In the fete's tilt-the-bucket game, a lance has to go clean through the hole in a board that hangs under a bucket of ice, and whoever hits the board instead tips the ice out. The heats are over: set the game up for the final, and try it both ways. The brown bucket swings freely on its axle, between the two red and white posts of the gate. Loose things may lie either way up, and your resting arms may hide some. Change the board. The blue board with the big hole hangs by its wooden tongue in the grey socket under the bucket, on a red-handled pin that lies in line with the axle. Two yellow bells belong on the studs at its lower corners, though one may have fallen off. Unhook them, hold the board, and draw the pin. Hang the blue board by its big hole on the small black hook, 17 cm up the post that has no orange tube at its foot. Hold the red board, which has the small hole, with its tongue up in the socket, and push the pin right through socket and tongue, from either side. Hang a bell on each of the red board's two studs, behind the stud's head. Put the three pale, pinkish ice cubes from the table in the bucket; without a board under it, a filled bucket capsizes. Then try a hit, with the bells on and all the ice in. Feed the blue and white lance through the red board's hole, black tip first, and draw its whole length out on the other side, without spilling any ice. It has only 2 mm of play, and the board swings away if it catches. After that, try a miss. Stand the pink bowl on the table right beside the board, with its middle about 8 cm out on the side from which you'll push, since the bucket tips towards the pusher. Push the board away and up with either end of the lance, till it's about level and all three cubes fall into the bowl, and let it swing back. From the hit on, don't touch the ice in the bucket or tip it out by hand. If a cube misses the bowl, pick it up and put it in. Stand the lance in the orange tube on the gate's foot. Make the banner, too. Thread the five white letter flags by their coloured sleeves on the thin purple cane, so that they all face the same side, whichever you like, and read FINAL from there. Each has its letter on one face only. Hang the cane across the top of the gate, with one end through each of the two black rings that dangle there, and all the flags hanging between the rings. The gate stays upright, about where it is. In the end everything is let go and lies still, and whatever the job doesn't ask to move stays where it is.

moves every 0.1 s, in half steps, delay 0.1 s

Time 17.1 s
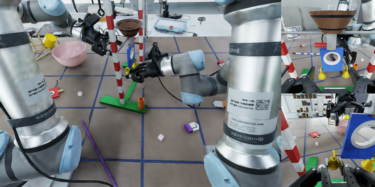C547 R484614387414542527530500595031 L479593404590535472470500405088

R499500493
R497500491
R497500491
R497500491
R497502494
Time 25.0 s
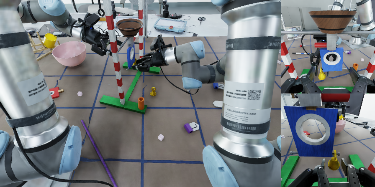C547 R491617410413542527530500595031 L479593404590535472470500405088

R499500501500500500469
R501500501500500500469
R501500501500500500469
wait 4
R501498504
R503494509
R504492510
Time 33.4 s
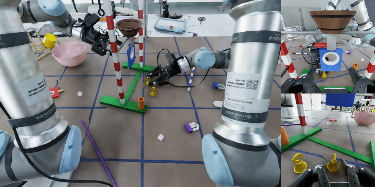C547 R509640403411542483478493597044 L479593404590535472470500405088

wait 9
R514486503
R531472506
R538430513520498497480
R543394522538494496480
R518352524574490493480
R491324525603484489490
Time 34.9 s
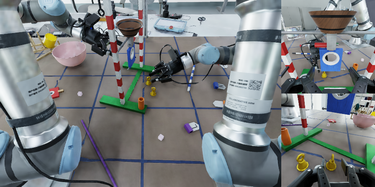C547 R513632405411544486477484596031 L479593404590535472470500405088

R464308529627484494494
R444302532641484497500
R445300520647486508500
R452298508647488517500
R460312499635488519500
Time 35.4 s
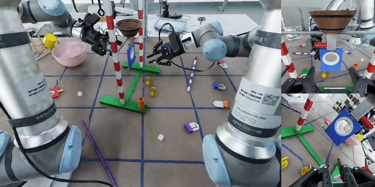C547 R508604411412546512471428563025 L479593404590535472470500405088

R468326492623488518500
R475360491597490511500
R480390491575492508500
R486428491548494504500
R492458494528496503500
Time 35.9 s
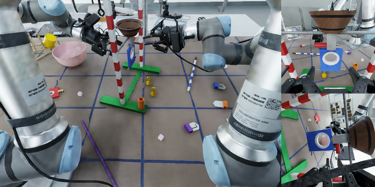C547 R504581410408528528475404514025 L479593404590535472470500405088

R494480497514498500500
R497490497507498502500
R497496497
R499498499
hold
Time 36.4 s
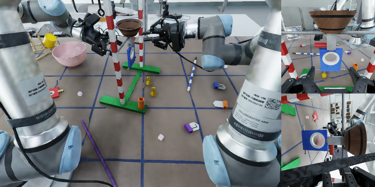C547 R503579410408526529476403508025 L479593404590535472470500405088

hold
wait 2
R480504505 L513506496
R462510512 L526512492
R443518516 L547520485
R430522520 L563528481
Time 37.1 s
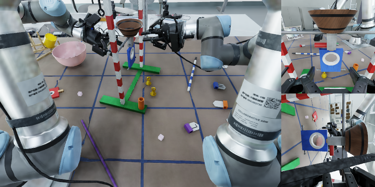C547 R501580411408525529476403508025 L481594404590535472470500405088

R435520519 L567528480
R442518517 L567526480
R459512512 L557522484
R473508507 L547518485
R484504504499500499475 L533514491
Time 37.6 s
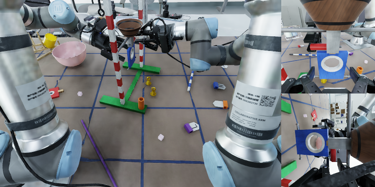C547 R492582413408525529476403508025 L490598401590535472470501405088

R493502501499500499475 L521510493
R496502501500500500475 L511506495
L506504497
R499500499500500500485 L503504497
R499500499500500500485 L501502499
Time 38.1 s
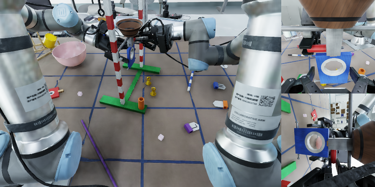C547 R491583414408526529476403508015 L492599400590535472470500405088

R499500499500500500485
hold
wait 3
L500502500500500500463
L500502500500500500463
L500500500500500500463
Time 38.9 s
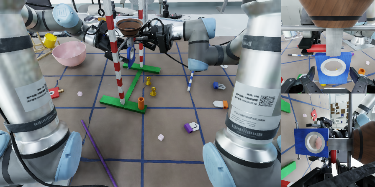C547 R491582414408526529476403508015 L493599400590535472470500405088

hold
L500500500500500500473
L500500500500500500478
L500500500500500500478
L500500500500500500478
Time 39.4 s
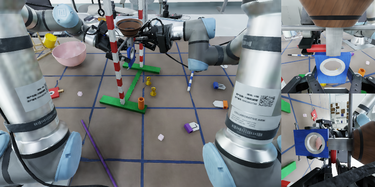C547 R491583414408526529476403508015 L493599400590535472470500405072

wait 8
R501500507
R505500514
R507500521
R508500528
R512500533
R514500534
R514500534
R512500533
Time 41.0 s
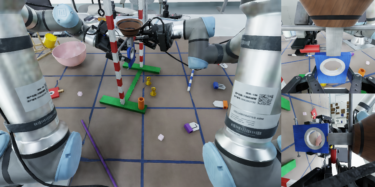C547 R492583418408526528476403508015 L493599400590535472470500405072

R510498524
R507498518
R505498511
R504498507
R503500506
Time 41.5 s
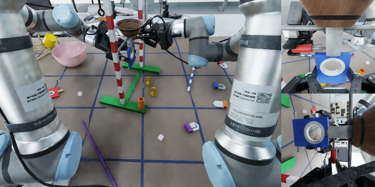C547 R493583420408526528476403508015 L493599400590535472470500405072

R503500506
R503500503
R503498503
R503498503
R503498503
R503498503
R503498503
R503498503
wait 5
L500514500
L500528500
L500542500
L500554500
L479548507
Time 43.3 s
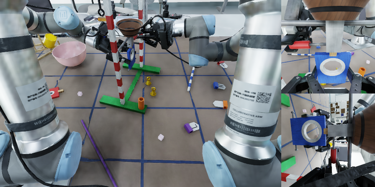C547 R494583421408526529476403508015 L493602400590535472470500405072

L456542515
L437526544
L425514575
L443502622
L462496659
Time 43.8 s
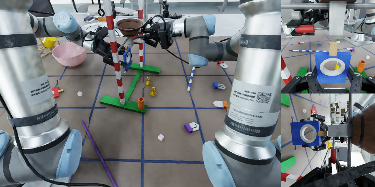C547 R494583421408526529476403508015 L485607406590535472470500405072

L481492682
L495490694
L513492674
L527492652
L548494598
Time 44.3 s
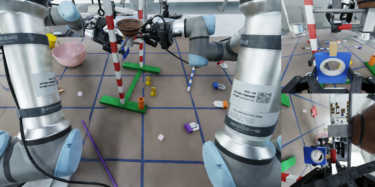C547 R494583421408526529476403508015 L484605433590535472470500405072

L567496552
L568510518
L562522501
L545532495
L528538495
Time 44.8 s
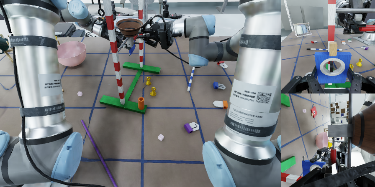C547 R494583421408526529476403508015 L493606439590535472470500405072

L516532496
L509522497
L504514499499500499515
L501508499499500499515
L501504499499500499515
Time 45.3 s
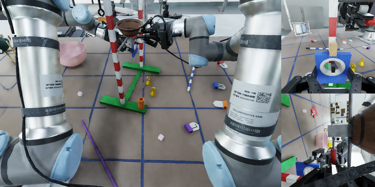C547 R494583421408526529476403508015 L494610439590534472470500405072

L500502500500500500515
L500502500500500500515
hold
hold
hold
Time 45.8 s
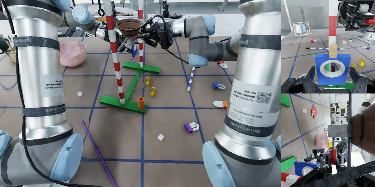C547 R494583421408526529476403508015 L494610439590534472470500405088

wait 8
L483492505
L466486511
L426484507500502506500
L391482502501504513500
L363506471501506527500
L345526444502508542500
L333548420503506555500
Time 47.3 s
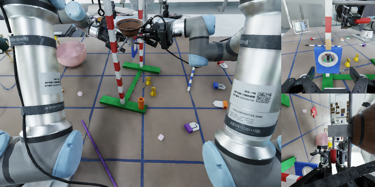C547 R494583421408526529476403508015 L481610438587540470468498405088

L326564404502504565500
L319572399503500572500
L314574399503496575500
L309572404504490576500
L305568405504486579500
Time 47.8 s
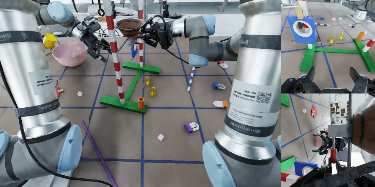C547 R494583421408526529476403508015 L454621423567568469470488406088

L302562408506480581500
L298556409507476582500
L296546408509470584500
L294538408510468582500
L295526403511462584500
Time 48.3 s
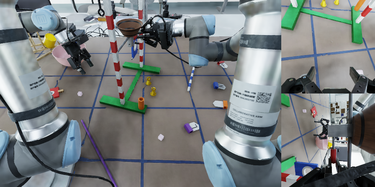C547 R494583421408526529476403508015 L424630409535591478487481403088

L295516401511458584500
L301502398514456584500
L307492395516454582500
L329484401516456574500
L352478407516458565500
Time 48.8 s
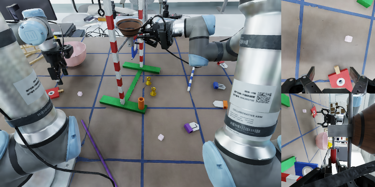C547 R494583421408526529476403508015 L394632394497599487516488402088

L385478425513466551500
L415480441511474537500
L445484461507482524500
L468490475505490514500
L482492487503494509500
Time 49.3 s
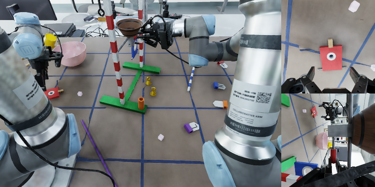C547 R494583421408526529476403508015 L380629384477597491532499405088

L492496494
L496496499
hold
hold
hold
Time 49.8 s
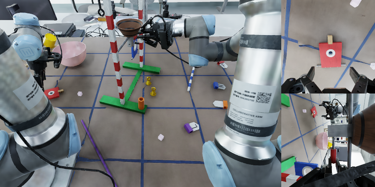C547 R494583421408526529476403508015 L379629383475597491533500406088

hold
L499522501500498500500
L497546500500494500500
L497572500500492500500
L497592497500490500500
L497588497500492500500
L499578499500494500500
L500554497
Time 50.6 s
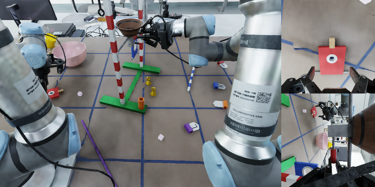C547 R494583421408526529476403508015 L379640384476597491537500407088

L500534497
L500520497500498500460
L499510499500498500460
L499506499500500500460
L499504499
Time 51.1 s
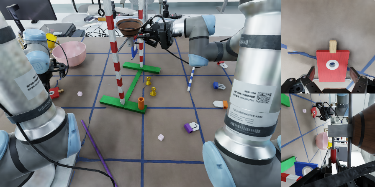C547 R494583421408526529476403508015 L379644383476597490538500407077

L499504499499500499460
L501502499499500499460
L501502499499500499460
L501502499499500499460
hold
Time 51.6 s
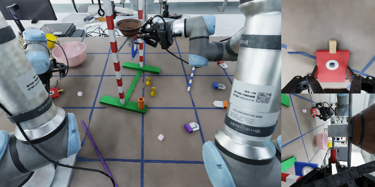C547 R494583421408526529476403508015 L379644383476597490538500407072

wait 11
L500484500
L500464500
L515436504497504491490
L531412512496508484490
L577414525494520465490
L620422534491530445490
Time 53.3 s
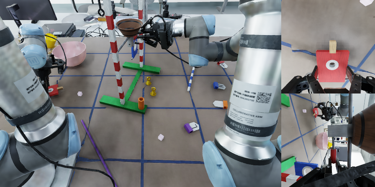C547 R494583421408526529476403508015 L381636384480597489536497407072

L659434541491538428490
L686442545491542416490
L702446544494542411490
L710448544496540407490
L714450540497536402490
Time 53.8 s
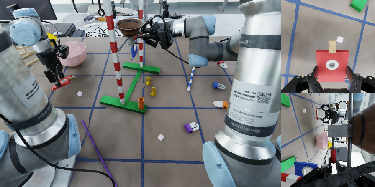C547 R494583421408526529476403508015 L406627390517597485512483402072

L717448537499534398490
L717444537499528392490
L717442537499524390490
L713436539498520391490
L710432542499518392490
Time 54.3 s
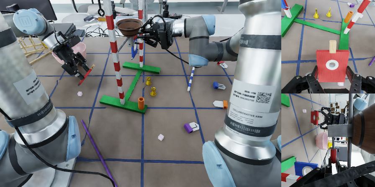C547 R494583421408526529476403508015 L440620396562575477485483403072

L707432542502514401490
L706432543503514408490
L693440538505510422490
L682448533505508434490
L661460517505504453490
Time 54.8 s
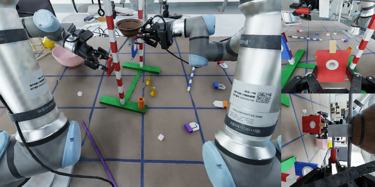C547 R494583421408526529476403508015 L470610401588538472471495404072

L643468504503502469490
L613478493502500482490
L588484487500500492490
L557490490
L534496492
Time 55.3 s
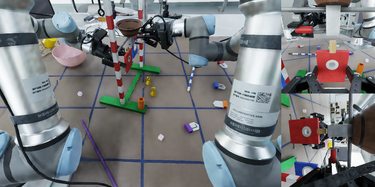C547 R494583421408526529476403508015 L489606401592526471470500405072

L518496496
L509498497
L504500499
hold
hold
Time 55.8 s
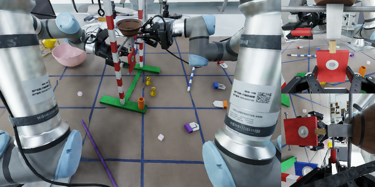C547 R494583421408526529476403508015 L491605401592526471470500405072

hold
L500498500
L499496501
L499494501
R501500501 L499492501
L497490503501498499490
L497492503
L497490503
L497492500
L497492500
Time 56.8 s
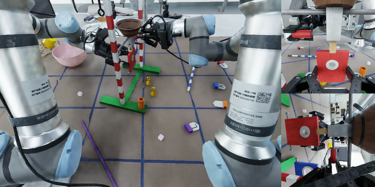C547 R494583421408526529476403508015 L491604401592526472471500404072

L497492500
L499492501
L499490501
L499492501
L499492501
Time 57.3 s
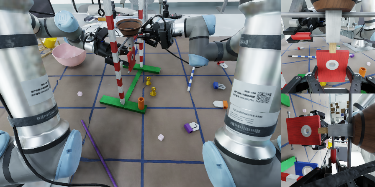C547 R494583421408526529476403508015 L491603401592526472471500404072

L499492501
L499490501
L499490501
L499490501
L499490501
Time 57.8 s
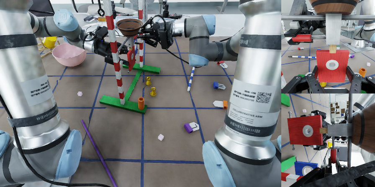C547 R494583421408526529476403508015 L491602401593526472471500404072

L499492501
L499492501
L499492501
L499490501
L499490501
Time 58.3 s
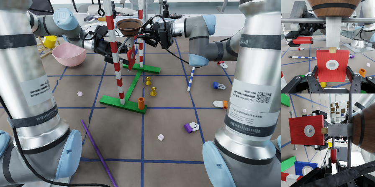C547 R494582421408526529476403508015 L491601401593526472471500404072

L499490501
L499490501
L499492501
L499492501
L499492501
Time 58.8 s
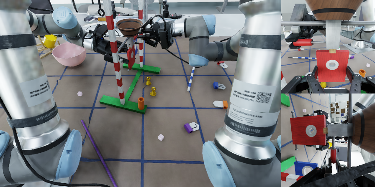C547 R494583421408526529476403508015 L491600401593526472471500404072

L499492501
L499490501
L499490501
L499492501
L499494501
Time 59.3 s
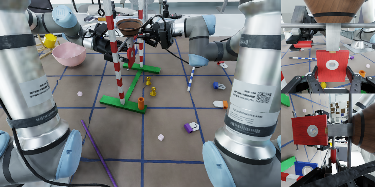C547 R494583421408526529476403508015 L491599401593526472471500404072

L499496501
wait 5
R499500499
R497500497
R497500494
R496500493
R497500491
R496500490
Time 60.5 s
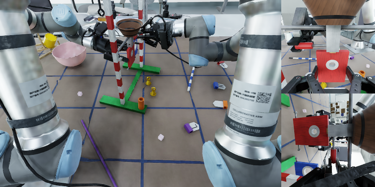C547 R493583421408526529476403508015 L490598401592526472471501404072

R496498490
R497498491
R497498491
R497498491
R497498491
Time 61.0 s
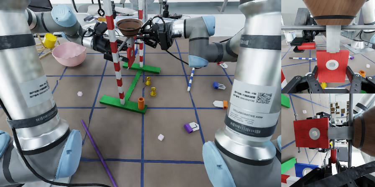C547 R493583419408526529476403508015 L490598401593526472471501404072

R497498491
R497498491
R497498491
R496498490
R496498490
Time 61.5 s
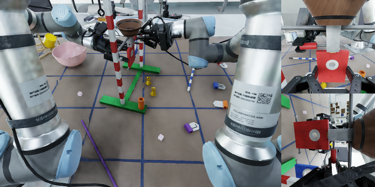C547 R493583418408526529476403508015 L490598401593526472471501404072

R496498490
R497498491
R497498491
R497498491
R496498490
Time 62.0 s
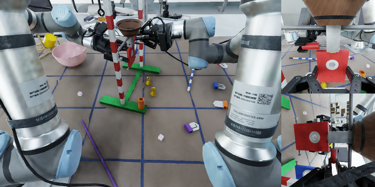C547 R492583417408526529476403508015 L490598401593526472471501404072

R497498489
R496498487
R500500500
R500500500
R500498503
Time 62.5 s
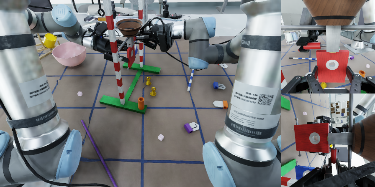C547 R492583417408526529476403508015 L490598401593526472471500404072

hold
hold
hold
hold
hold
